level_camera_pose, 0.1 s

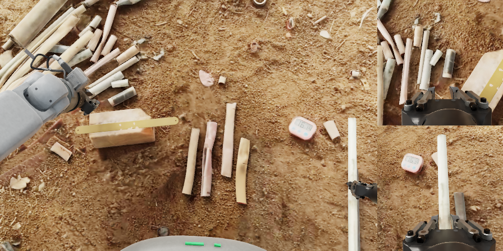R 423 1109 216, -10 93 35, 98 14 -10, 22. L -263 1128 463, 14 92 36, 67 18 -72, 28. Camera 1239, 0 95 32, 100 0 0
R606777304490593535598514490022 L434782366514592536567518428028

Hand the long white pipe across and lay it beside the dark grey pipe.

R620784298500594534599504489000 L426789371507592539560528425028
